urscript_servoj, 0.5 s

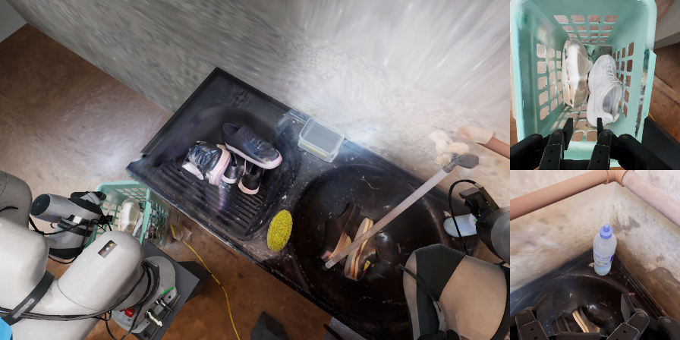R joints -8 -20 0 -138 -28 147 46, 550 -368 1070, 47 -33 -82, -58 -82 0, 89. L joints 90 51 -4 -141 -17 192 69, 10 630 514, 0 0 -100, 56 -83 0, 36. Camera 229 6 1572, 30 18 -94, 54 -84 1
servoj([-0.1417, -0.3448, -0.0053, -2.4138, -0.4962, 2.5698, 0.8087]) # right
rq_move(0) # right
servoj([1.5675, 0.8871, -0.0776, -2.4639, -0.3041, 3.3555, 1.2080]) # left
rq_move(153) # left

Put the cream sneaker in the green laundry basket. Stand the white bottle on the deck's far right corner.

halt
